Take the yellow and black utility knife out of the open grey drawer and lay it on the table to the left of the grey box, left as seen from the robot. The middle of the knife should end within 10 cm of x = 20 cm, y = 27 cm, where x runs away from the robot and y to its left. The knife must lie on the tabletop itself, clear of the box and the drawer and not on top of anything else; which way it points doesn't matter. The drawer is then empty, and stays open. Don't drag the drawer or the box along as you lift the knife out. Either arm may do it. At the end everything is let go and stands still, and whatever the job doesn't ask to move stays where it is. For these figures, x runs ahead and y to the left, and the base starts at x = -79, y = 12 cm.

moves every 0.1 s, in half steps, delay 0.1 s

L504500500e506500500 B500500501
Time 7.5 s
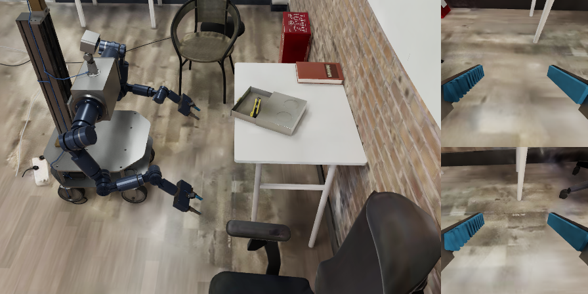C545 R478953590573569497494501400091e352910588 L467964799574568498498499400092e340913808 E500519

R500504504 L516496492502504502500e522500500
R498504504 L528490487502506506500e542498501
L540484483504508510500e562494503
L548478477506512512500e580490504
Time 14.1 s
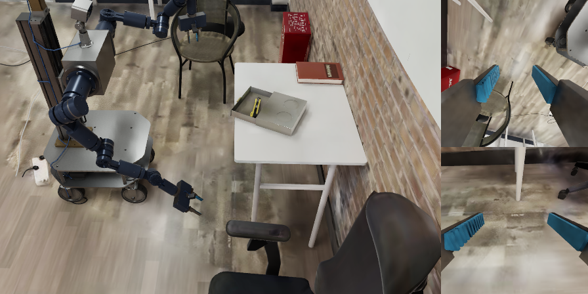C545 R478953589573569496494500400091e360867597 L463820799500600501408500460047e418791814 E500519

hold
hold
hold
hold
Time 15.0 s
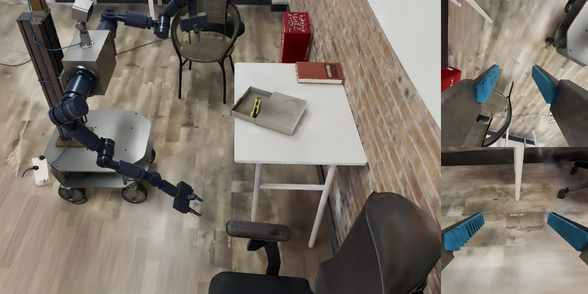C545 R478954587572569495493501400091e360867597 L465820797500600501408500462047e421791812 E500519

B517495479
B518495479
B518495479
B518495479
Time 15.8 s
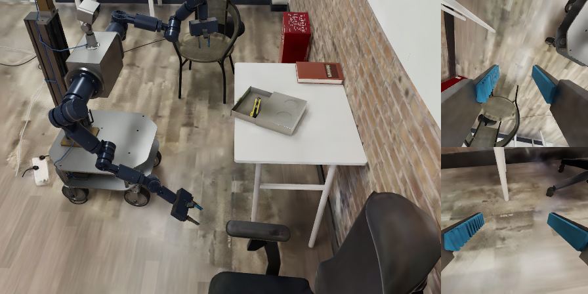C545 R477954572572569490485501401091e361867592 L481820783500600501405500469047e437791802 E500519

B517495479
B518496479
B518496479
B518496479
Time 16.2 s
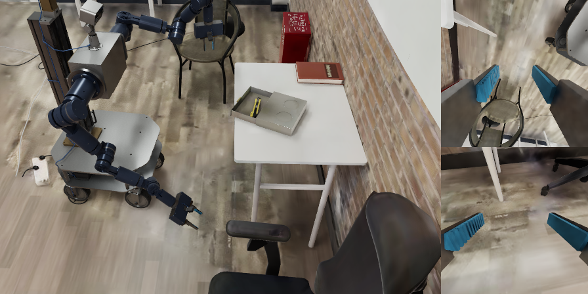C545 R476954565571569487482501402091e360867589 L488820776500600501404500473047e445791796 E500519

B518495479
B517495478
B517495479
B517495479
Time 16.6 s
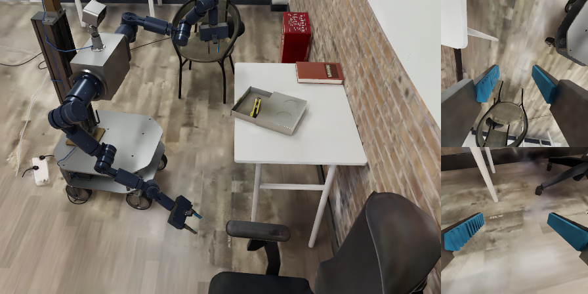C545 R475954558571569484478501403091e360867586 L495820768500600501403500476047e453791790 E500519

B517495479
B518495479
B518495479
B518496479
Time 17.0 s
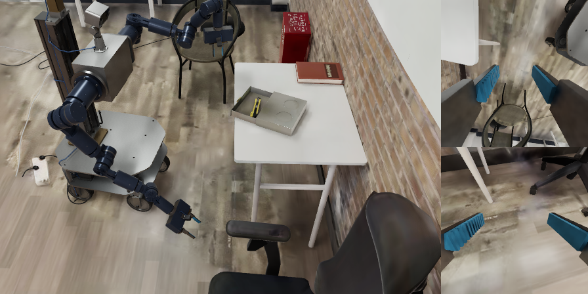C545 R473954551570569482474501403091e360867584 L501820760500600501402500480047e461791784 E500519

B518496479
B517496479
B517495478
B517495479
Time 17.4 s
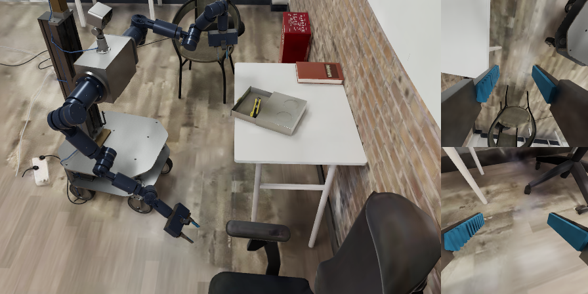C545 R472954544569569479470501404091e360867581 L508820752500600501401500484047e468791777 E500519

B518495479
B518496479
B518496479
B518496478
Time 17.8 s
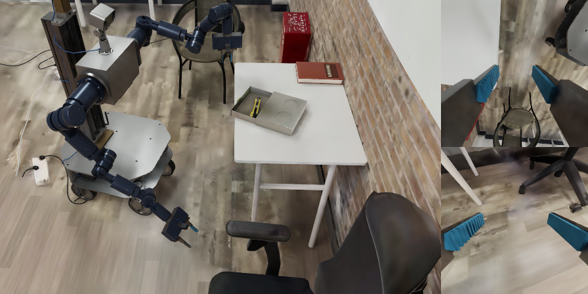C545 R470954537569569476467501406091e359867579 L514820743500600501401500488047e475791770 E500519

B518495478
B518495479
B518495479
B517496479
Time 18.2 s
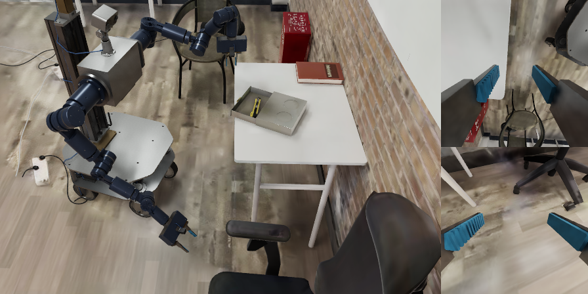C545 R468954530568569473463501407091e359867576 L520820734500600501400500492047e482791763 E500519

B517496479
B517496479
B517496479
B518496479
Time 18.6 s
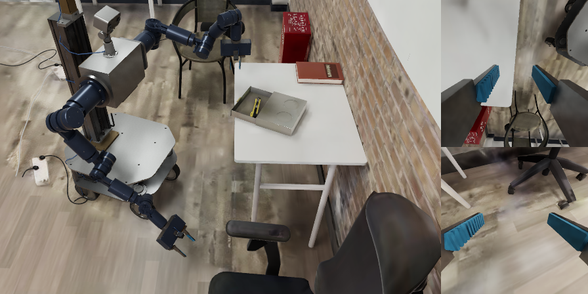C545 R465954524567569471460501409091e358867573 L525820726500600501400500495047e488791755 E500519

B518496479
B518495478
B518495479
B518495479
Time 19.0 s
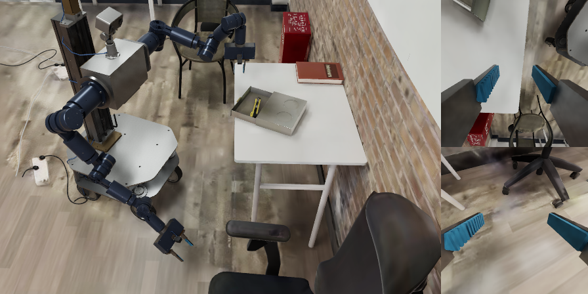C545 R462954517565569468456501410091e357867571 L530820717500600501400500499047e494791748 E500519

B518496479
B518496479
B518496478
B517496478
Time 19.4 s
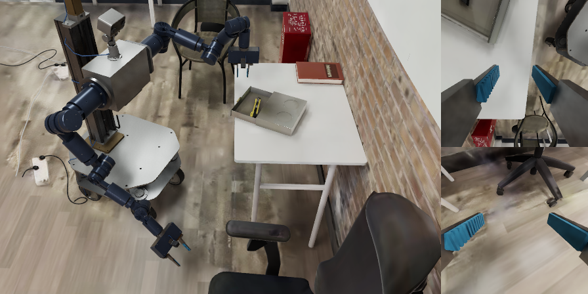C545 R459954511564569466453501412091e357867568 L534820707500600501400500503047e500791740 E500519

B517496479
B517496479
B518496479
B518496479
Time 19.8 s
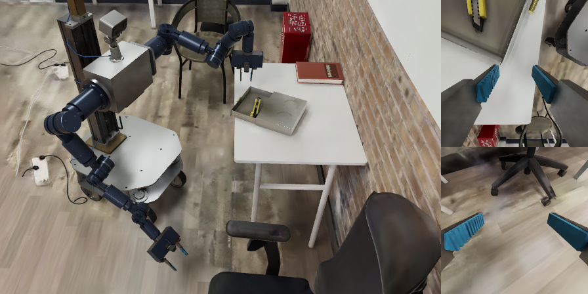C545 R456954504563569463449501414091e355867566 L539820698500600501400500507047e506791732 E500519

B518496479
B518496479
B518496479
B518496478
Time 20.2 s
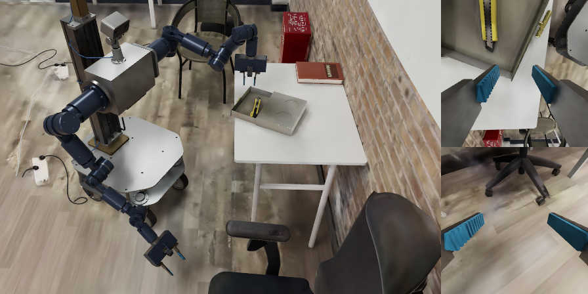C545 R453954498561569461446501416091e354867563 L543820688500600501401500511047e511791723 E500519

B518496478
B518496478
B517496479
B517496479
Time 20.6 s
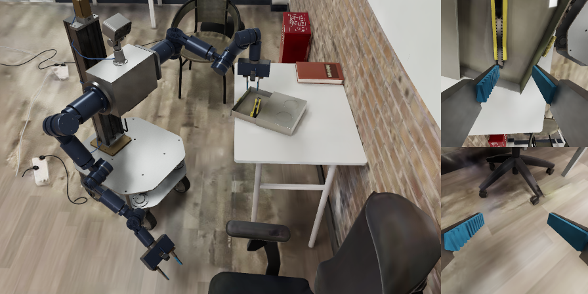C545 R449954492560569459443501418091e353867561 L546820678500600501401500515047e516791715 E500519

B517496479
B518496479
B518496479
B514497485
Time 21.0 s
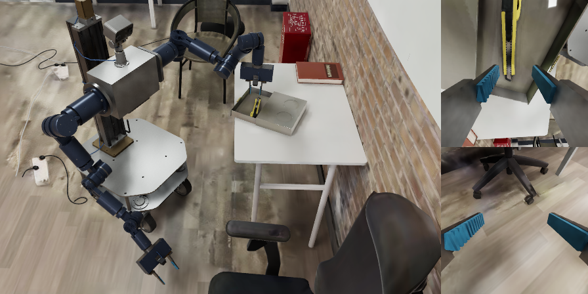C545 R445954486558569456440501420091e352867559 L549820669500600501402500518047e520791706 E500519

B509498490
B505499495
hold
hold
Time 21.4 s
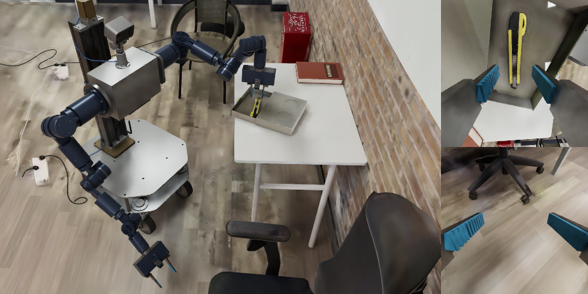C545 R442954483557569455438501422091e351867557 L551820663500600501402500521047e523791701 E500519

hold
hold
L499508496e499508498
L496526491e499522498
L494530489498502501500e499526498
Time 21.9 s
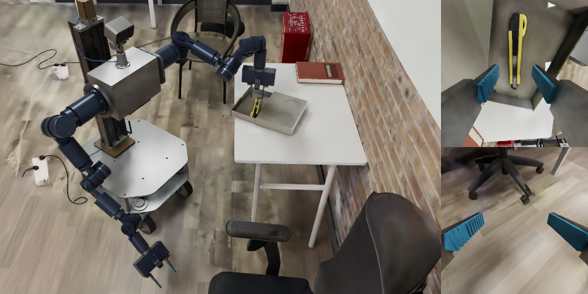C545 R442954482557569455438501422091e351867557 L551821662500600501402500521047e523792700 E500519

L496516495e500514500
hold
hold
hold
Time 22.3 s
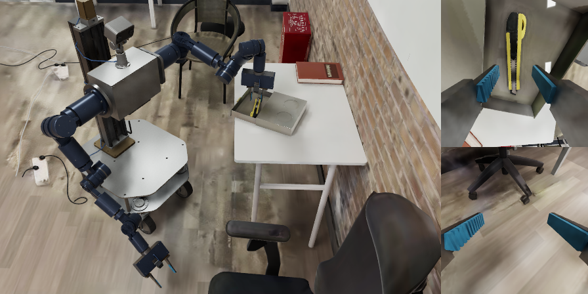C545 R442954482557569455438501422091e351867557 L550824661500600500402500522047e523795700 E500519

hold
L502512499
L502524499
L502526499
L502526499e509508523
L502528499e513504528
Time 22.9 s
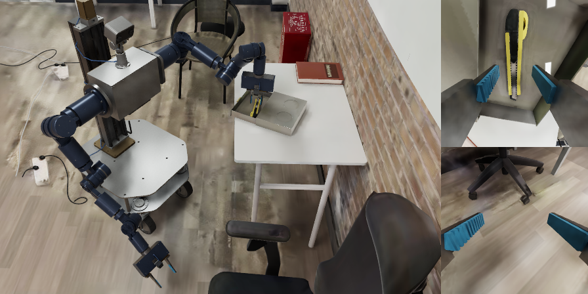C545 R442954482557569455438501422091e351867557 L550829661500600500402500522047e523799701 E500519

L502528499
L500526497
L502520499
L501514502e509496518
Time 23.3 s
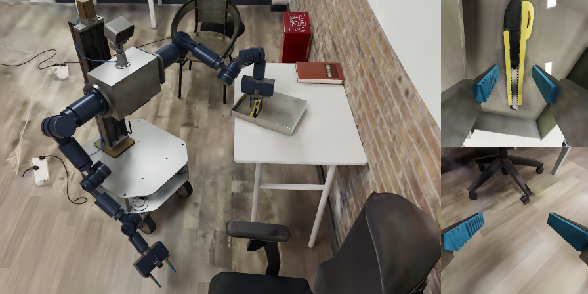C545 R442954482557569455438501422091e351867557 L550835660500600500402500522047e524801705 E500519

L500514500e509494523
L500508500502500499460
L500502500502500499460
L500498500500500500472
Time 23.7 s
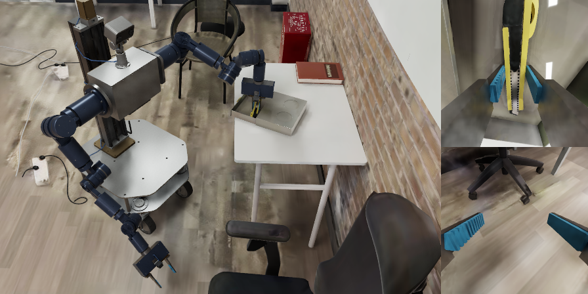C545 R442954482557569455438501422091e351867557 L551837660500600500402500522028e525801708 E500519

L501498502500500500475
L500500500500500500475
L500500500500500500475
L500486500
L500474500
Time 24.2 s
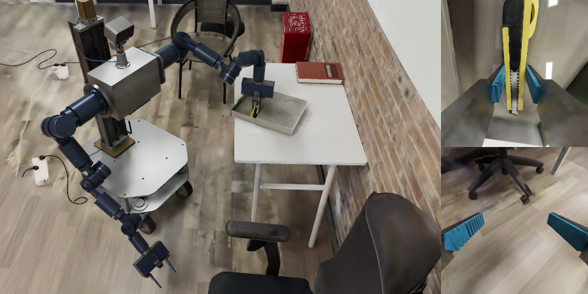C545 R442954482557569455438501422091e351867557 L551837660500600500402500522027e525800708 E500519

L500470500
L500470500e506466508
L500470500e507462510
L501472502
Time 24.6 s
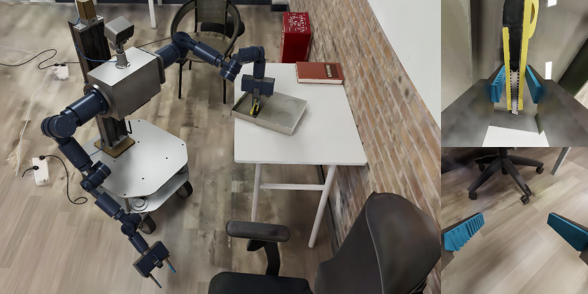C545 R442954482557569455438501422091e351867557 L550831660500600501402500522027e526796707 E500519

L500472500
L500472500
L500470500
L500470500
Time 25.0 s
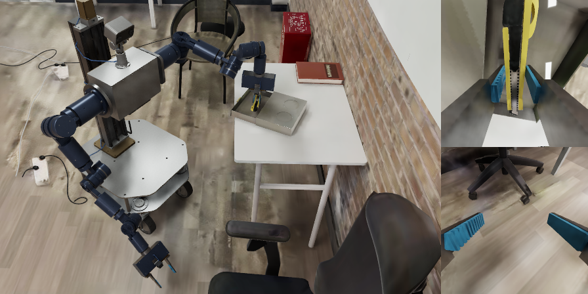C545 R442954482557569455438501422091e351866557 L551826660500600501402500522027e526791706 E500519

L502472499
L498474497
L496484498
R501496502 L500494500
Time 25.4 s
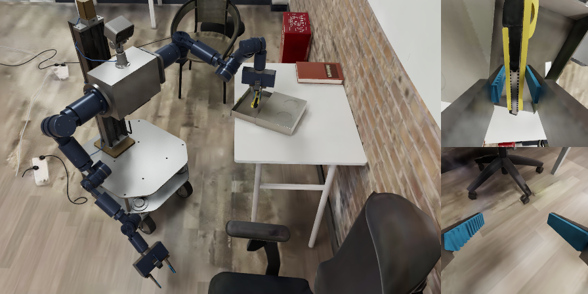C545 R441954482557569455438500422091e351866557 L551820660500600500402500522027e522791699 E500519

hold
hold
hold
hold
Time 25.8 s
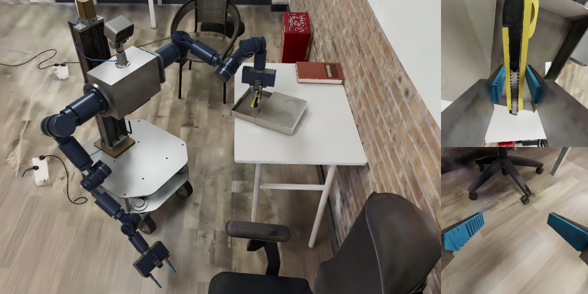C545 R442953482557569455438501422091e352865557 L551820660500600500402500522027e522791698 E500519

hold
hold
L506500511500498500490e504500509
L521504539500490503490e515504534
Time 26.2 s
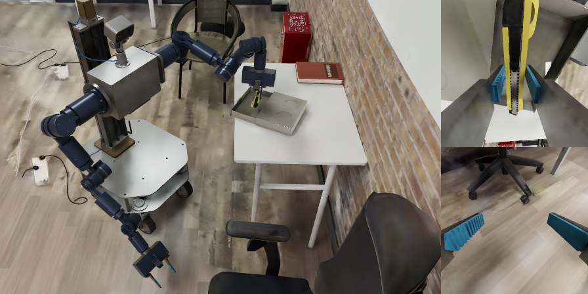C545 R442954482557569455438500422091e352865558 L551820660500600500402500522027e522791699 E500519

L539510576498480504490e528510564
L549512610498472504490e532514593
L551512639498468504490e531514616
L548508659498464501490e524510634
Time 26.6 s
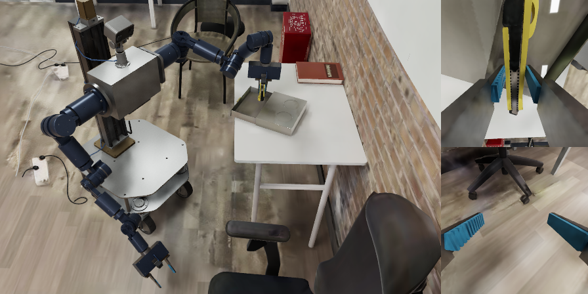C545 R442954482557569455438501422091e352865558 L559822679498600499400498506027e527792714 E500519

L536502667500462500490e513504639
L524494667502464499490e501496636
L511488656503468498490e491490626
L501484633503472498490e484486606
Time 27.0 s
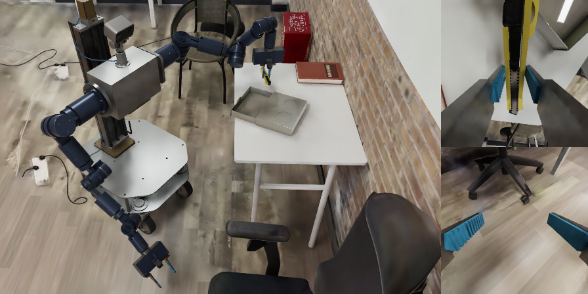C545 R442954482557569455438501422091e352865558 L566822713499600498402499479027e529793741 E500519

L496484600503478498490e484486579
L496490558503488498490e489490546
L498496521e496494518
L499498506
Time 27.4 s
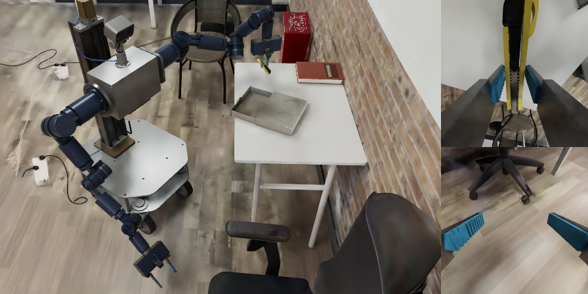C545 R442954483557569455438501422091e352865557 L565819732501600500406501467027e526791757 E500519

hold
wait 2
L502510499
L502522499
L500528500
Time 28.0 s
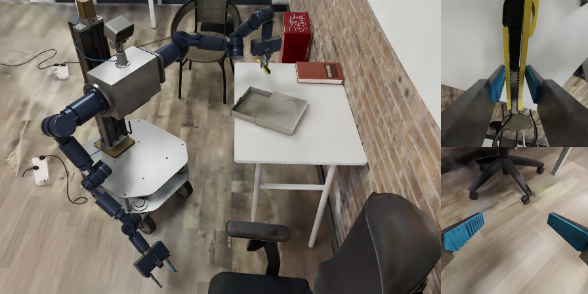C545 R442954483557569455438501422091e352865557 L565821732500600501406501467027e526792758 E500519

L500528500e488492538
L500528500e486482545
L500520503
L500520500
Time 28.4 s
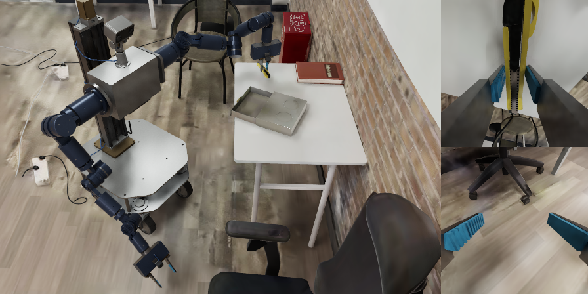C545 R442954483557569455438501422091e352865557 L565827731501600500406501467027e524792764 E500519

L502524499
L500528500e489486528
L500526500e488480531
L501524502
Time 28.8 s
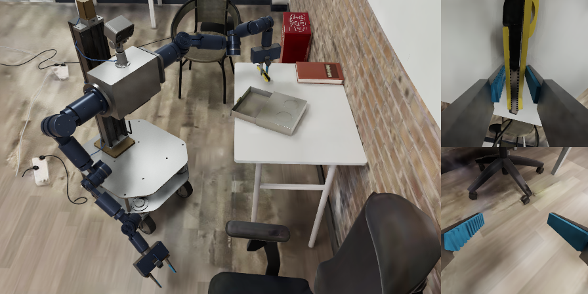C545 R442954482557569455438501422091e352865557 L565832731501600500406501467027e523793767 E500519

L500522500
L500516500
L500512500
L500508500e494486512
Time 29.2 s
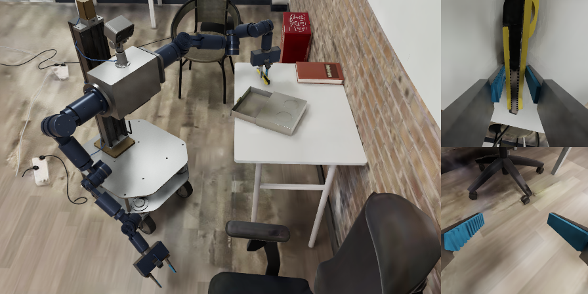C545 R442954482557569455438501422091e352865557 L565836731500600501406501467027e521793770 E500519

L500506500e495482514
L500502503500500503521
L498500501498500501521
L500498500500500500513
